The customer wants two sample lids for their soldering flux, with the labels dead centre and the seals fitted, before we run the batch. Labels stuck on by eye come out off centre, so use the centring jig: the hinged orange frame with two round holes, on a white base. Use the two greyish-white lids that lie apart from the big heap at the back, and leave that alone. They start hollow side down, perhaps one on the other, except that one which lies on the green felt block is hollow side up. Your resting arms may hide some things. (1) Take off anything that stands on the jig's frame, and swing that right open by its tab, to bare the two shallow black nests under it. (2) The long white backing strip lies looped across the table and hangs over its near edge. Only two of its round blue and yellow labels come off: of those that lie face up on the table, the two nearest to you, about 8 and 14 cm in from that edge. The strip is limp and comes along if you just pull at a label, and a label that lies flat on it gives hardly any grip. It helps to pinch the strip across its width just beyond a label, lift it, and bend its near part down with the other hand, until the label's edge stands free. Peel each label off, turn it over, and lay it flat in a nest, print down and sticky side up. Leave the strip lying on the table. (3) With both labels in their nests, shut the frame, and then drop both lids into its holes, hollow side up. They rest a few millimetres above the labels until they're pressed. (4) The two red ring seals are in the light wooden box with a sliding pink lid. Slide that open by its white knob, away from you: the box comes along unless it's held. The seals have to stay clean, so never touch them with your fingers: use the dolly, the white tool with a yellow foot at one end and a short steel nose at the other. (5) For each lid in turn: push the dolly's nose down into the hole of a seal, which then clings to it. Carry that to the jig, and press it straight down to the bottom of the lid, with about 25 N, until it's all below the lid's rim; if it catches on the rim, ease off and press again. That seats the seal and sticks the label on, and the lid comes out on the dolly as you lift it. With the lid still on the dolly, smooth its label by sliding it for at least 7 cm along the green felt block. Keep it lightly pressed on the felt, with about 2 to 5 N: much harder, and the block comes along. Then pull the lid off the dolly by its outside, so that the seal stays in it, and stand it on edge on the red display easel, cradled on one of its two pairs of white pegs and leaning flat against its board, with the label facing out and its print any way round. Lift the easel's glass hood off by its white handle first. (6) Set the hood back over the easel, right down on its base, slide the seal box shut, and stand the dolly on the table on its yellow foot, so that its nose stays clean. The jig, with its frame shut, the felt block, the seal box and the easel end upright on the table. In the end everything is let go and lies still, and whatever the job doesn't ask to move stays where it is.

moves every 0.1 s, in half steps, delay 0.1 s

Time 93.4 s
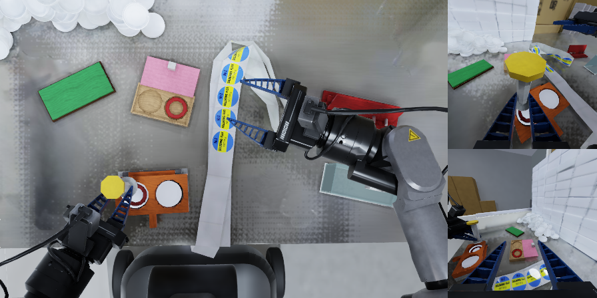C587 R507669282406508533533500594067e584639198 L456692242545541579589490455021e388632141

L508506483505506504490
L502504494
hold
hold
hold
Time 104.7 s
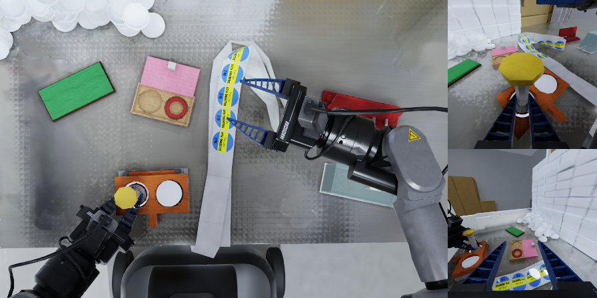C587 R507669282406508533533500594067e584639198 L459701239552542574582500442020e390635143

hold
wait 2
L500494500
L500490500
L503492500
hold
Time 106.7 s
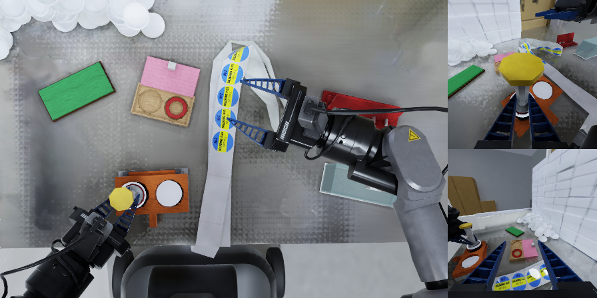C587 R507669282406508533533500594067e584639198 L459693240552542574582499443020e384629146

L478462538489468469490
L457458565482444448490
L431470585492436461490
L412482596504436482490
L405496598512442514490
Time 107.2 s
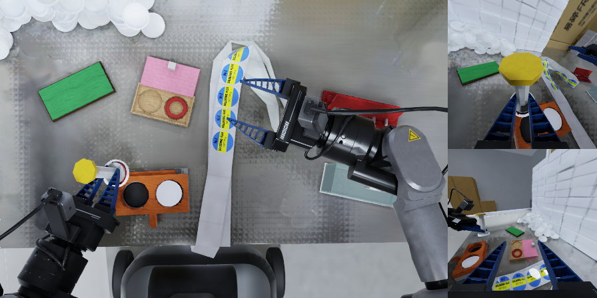C587 R507669282406508533533500594067e584639198 L448685254531536588593470479020e390635143

L403504597515448540490
L412512599506458551490e546566584
L418516601498462552490e536558612
L425522602491470528490
L432534594486472502490
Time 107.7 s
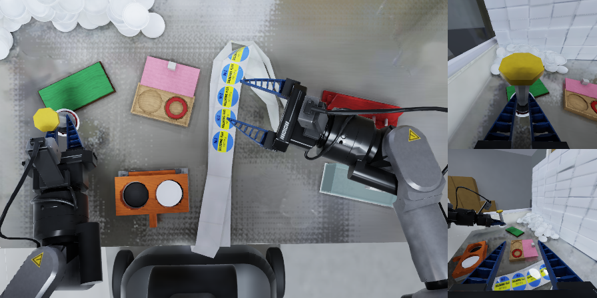C587 R507669282406508533533500594067e584639198 L423689278480533592598505519020e404650157

L441538568489480489490
L465538544495488483490
L481538518497494490490
L492532507
L498518503
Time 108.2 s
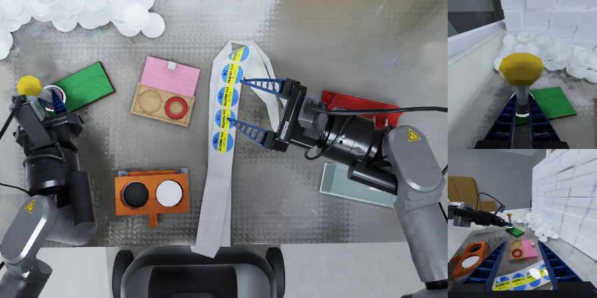C587 R507669282406508533533500594067e584639198 L413699290472542586595500531020e406653172

L499506502
hold
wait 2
L499506502
L500512500
L498514499
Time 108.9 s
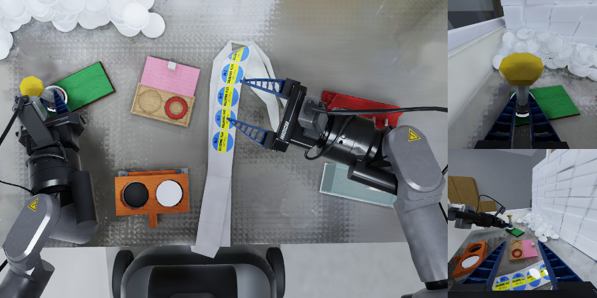C587 R507669282406508533533500594067e584639198 L413701291472542586595500531020e407654172

L500514497
L498510499
L500510497
L498508496
L499508494
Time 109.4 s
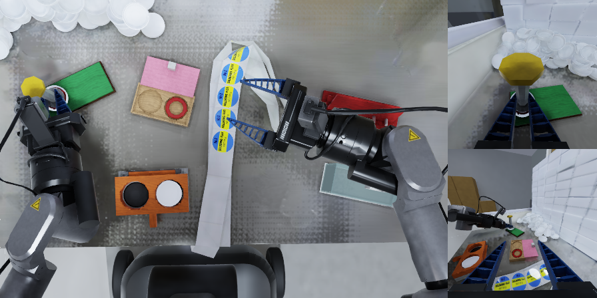C587 R507669282406508533533500594067e584639198 L413702291472541587595500531020e408654172

L499508494
L499508494
L499508494
L498508496
L498508496
L498508496
L498508496
L498508496
L498508496
L506506499
L510504503
L525504510
L540506516
L548506520
L548504520
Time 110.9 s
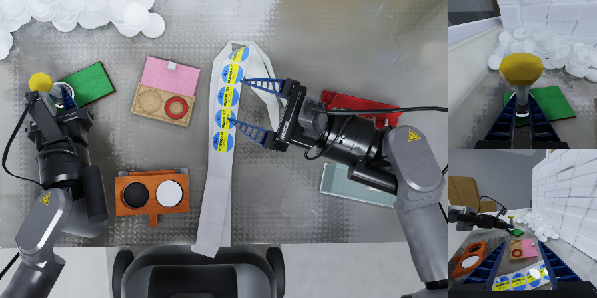C587 R507669282406508533533500594067e584639198 L416702293471541586595500532020e411655174

L548504520
L549504518
L546504519
L548504520e514498537
L544504519e509496537
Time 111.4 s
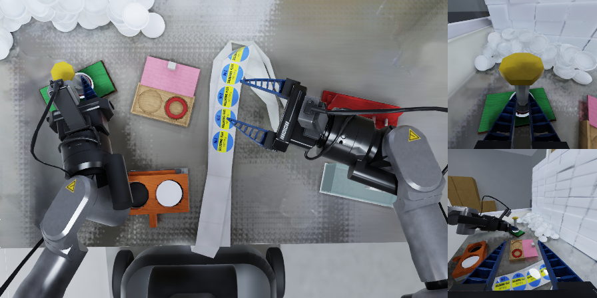C587 R507669282406508533533500594067e584639198 L428702299471541586595500532020e418657181

L540504516
L528486509
L520466503500500497490
L548446500501502486490e489494511
L578440498501506476490e493496512
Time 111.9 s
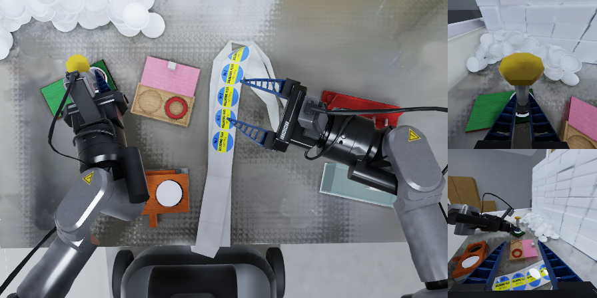C587 R507669282406508533533500594067e584639198 L436699301472543586595498532020e420656186

L612432496501514460490
L627430490497516449490
L628420486496520444490
L626416482496522441490e481490521
L618412479493522438490e475486526
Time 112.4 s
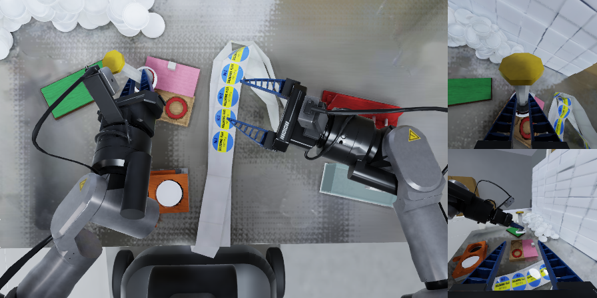C587 R507669282406508533533500594067e584639198 L465683297504553585589459521020e420656188

L619412471488524437490
L605416473487518436490
L593424476484512439490
L565450482490506464490e498492522
L543468491498502486490e496490522
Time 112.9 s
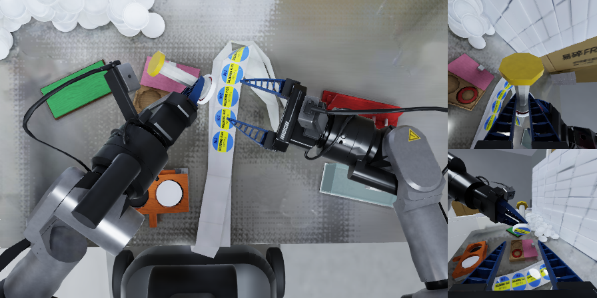C587 R507669282406508533533500594067e584639198 L493665289545550574558421518020e418654192

L521486496
L508492499
L500494503
L500494503
L502494501
L502496501
L502494501
L499494502
L499494502
L500496503
L500496503
L500496503
L500494503
L499494502
L499496502
L500496500
hold
L500496503
R491494505 L500496503
R481488508
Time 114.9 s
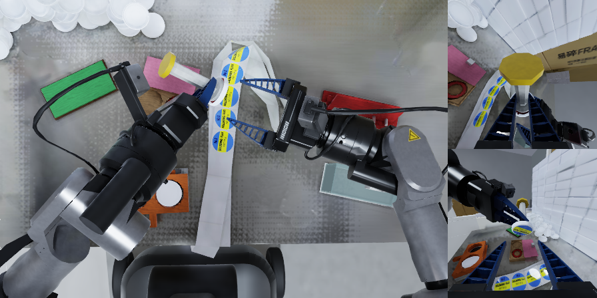C587 R507669282406508533533500594067e584639198 L497663288548548573555419518020e418653195

R469480511
R462478513
R469482511
R478486506
R489494504
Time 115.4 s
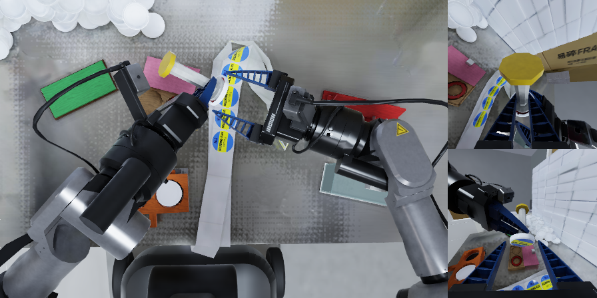C587 R500665285406508533533500594067e583638200 L497663288548548573555419517020e418653195

R493496502
R497498500501500498460
R499500502501502498460
R500500500500500500460
R500502497499500502460
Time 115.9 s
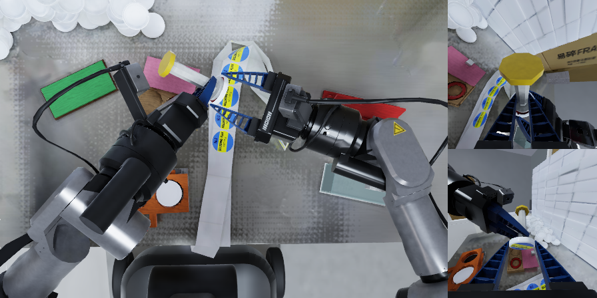C587 R499664285406508534534499594052e583638201 L497663288548548574555419517020e418653195

R498502499500500500460
R498500499500500500460
R505504497
R512508494
R520516490
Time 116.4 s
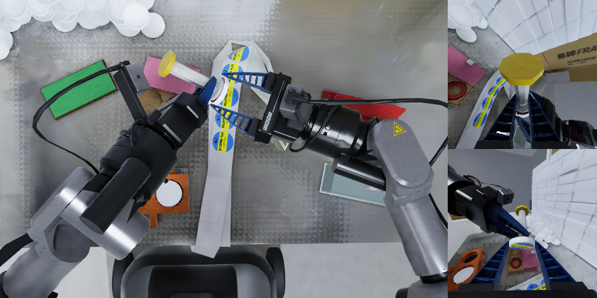C587 R499664285406508533534499594052e583638200 L497663288548548573555419517020e418653195

R527518491
R528516494
R525514494
R514508495
R506504499
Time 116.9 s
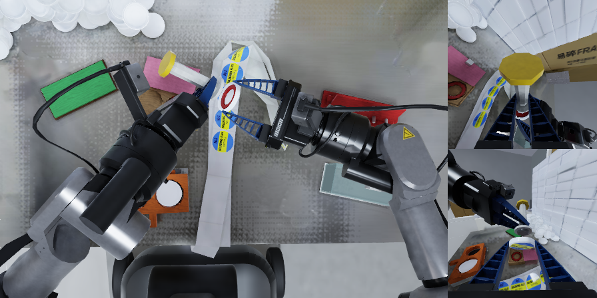C587 R504668283406508533533500594052e584639198 L497663288548548573555419517020e418653195

hold
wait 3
R525498507491510498490 L501518496507500508490
R546498513482520496490 L502534491515500514490
R584498515465544496490 L501566476529510538490
R612496516452564496490 L494582465544518560490e476506456
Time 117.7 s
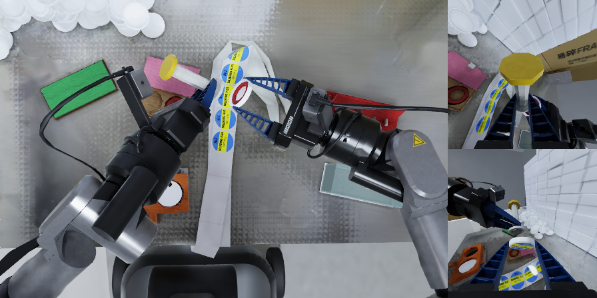C587 R512668286411513544545509589052e589635194 L497666288544545578563423509020e418654191

R614502500456572498490 L490594454544522573490e477504461
R600508489462570500490e569406450 L490594451541522581490
R605530483467570497490 L489590456528508578490
R620544487471568488490 L489590459517496572490
R626556482473560476490e524414534 L498560468507490546490e548512494
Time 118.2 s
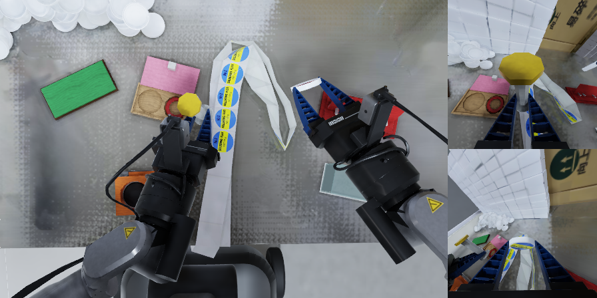C587 R542670289456536582589531534052e607615182 L493687279526539588596482480020e418657182

R628558483473550469490e514430544 L499538479500486526490e539506505
R629554482471538462490 L502512494501492511490
R625558476468534460490 L504506495
R615552470461526459490
R600548467453518463490 Le491494521
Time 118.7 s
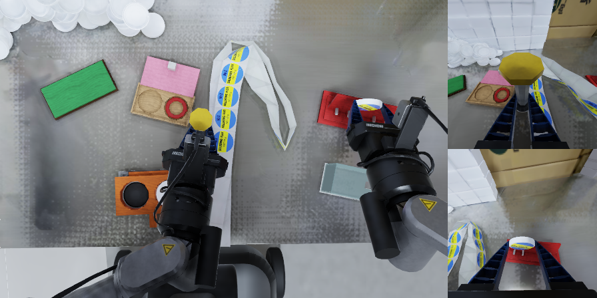C587 R574685283503562578599507491052e609603189 L493694275513541590599498487020e426658182

R563526478463508476490 Le487494526
R533514488471504488490
R512506494484500495490
R503498502
hold
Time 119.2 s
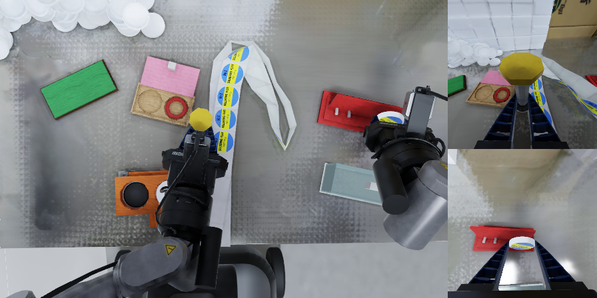C587 R589693277522581555598484485052e607600197 L493694275513541590599499487020e424657185

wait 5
R503508510 L486504512
R506516518 L473508522
R506522518 L449512542
R505522517 L438514553
R503518512 L440518547500498503490
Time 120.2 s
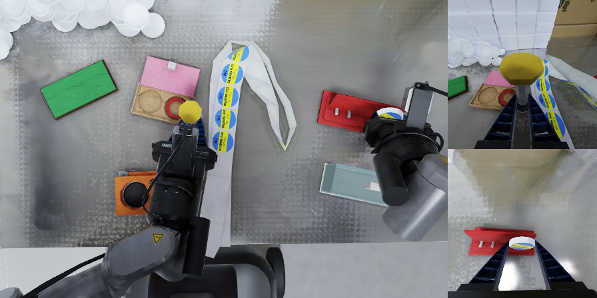C587 R590695279522581555598484485052e607601198 L488696279513542590599498486020e420656186

R503514510 L456520537
R501510506 L480524520
R500506503 L490524510
R499502502500500500514 L502514501
R499502502500500500514 L503504500
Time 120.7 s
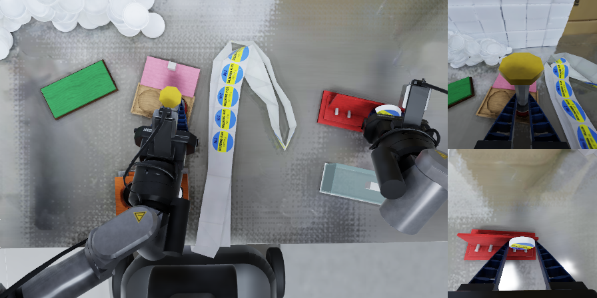C587 R590698281522581555598484485052e606604199 L478702287512542590599500487020e416654189

R500502500500500500512
R500500500
hold
hold
hold
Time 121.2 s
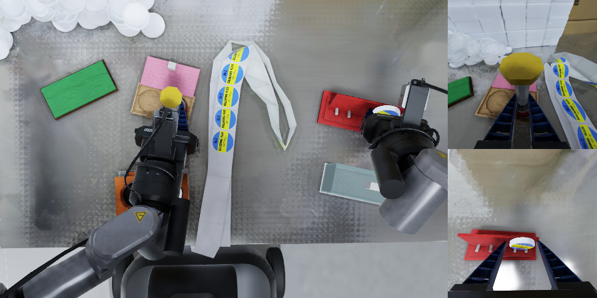C587 R590699281522581555598484485065e605604199 L478702287512542590599500487020e416655189

L500506500
L500512500
L495518496497500500490
L492518494
L491520493496498502490
L487522490495498503490
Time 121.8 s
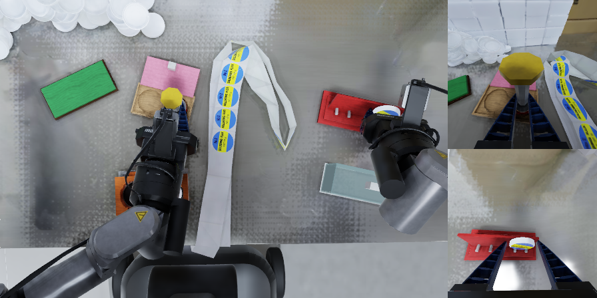C587 R590699281522581555598484485065e605604199 L478704287512542590599499487020e417655189

L489520491495498503490e493496505
L491516493
L491516493
L491516493
L491516493
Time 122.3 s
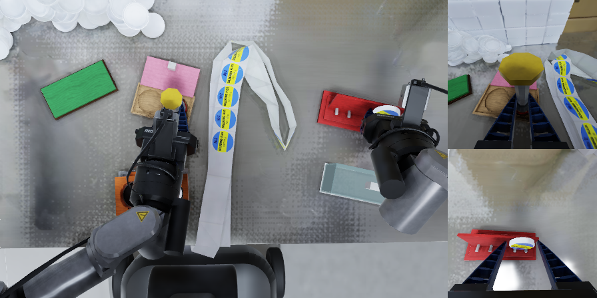C587 R590699281522581555598484485065e606604199 L478704286512542590599500487020e417655190

L491516493
L491516493
L491516493
L491516493
L491516493
L491516493
L491516493
L491516493
L491516493
L491516493
R500478500 L495508496497500500490
R498456499 L500498500500500500490
R468442515514492508500 L499476502500488500490
R435444525523486516500 L499456502501474498490
R393460523527474527500 L509438476485474480490
R368468526530464536500 L508434448467478464490
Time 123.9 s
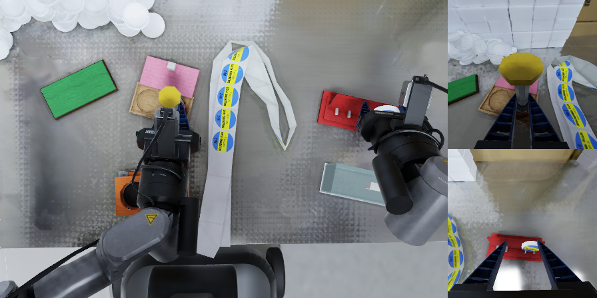C587 R583689283514577562599490489065e607599197 L478700287504542591600500496020e420655190

R357476517526456538500 L532450431459482435490
R356478512524452537500 L552474421457484415490
R355478503524442534500 L537500440473480415490e469502435
R359480499527434531500 L514514466489474420490e466500420
R369476492535428527500 L477518451518502471490
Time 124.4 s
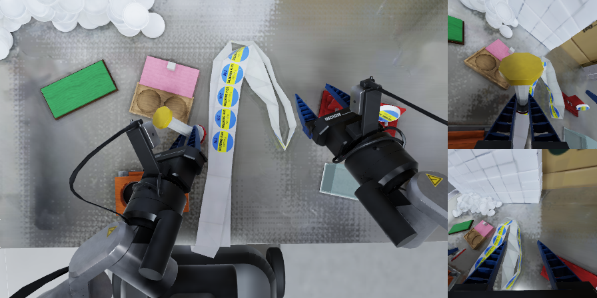C587 R545680288460555573592521534065e607606193 L487691271523561576582446520020e418657179

R377474485541424525500 L452508435548528517490
R392470479548430523500 L464508406550548549490
R399462479554436522500 L479512394542556566490
R429466487540456516500 L484504404537554567490
R457474497527476511500 L478508414533548569490
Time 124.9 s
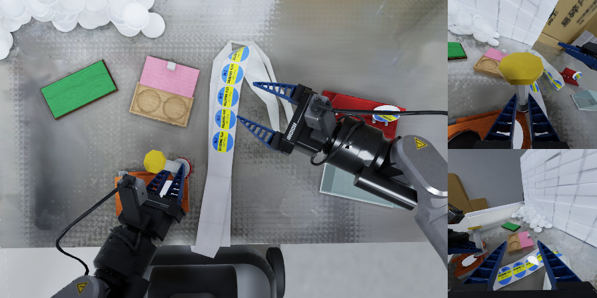C587 R511671282409514540541506591065e594629198 L480692251540540582590465473020e399648157

R483486499512490504500 L480508441522534550490
R494496501 L483506466512520530490
L490502487506508515490
L498500496
hold
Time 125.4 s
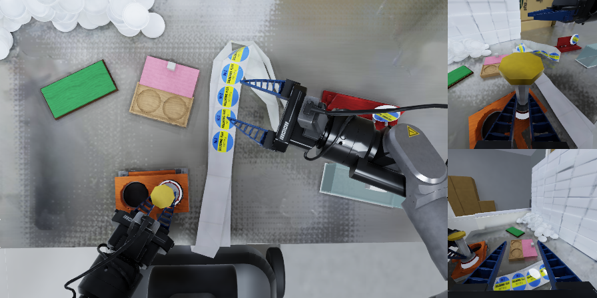C587 R507669282406508534534500594065e589632201 L476694240545542579587500451020e390641156

hold
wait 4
L498514499
L498528499
L497530498
L497524500
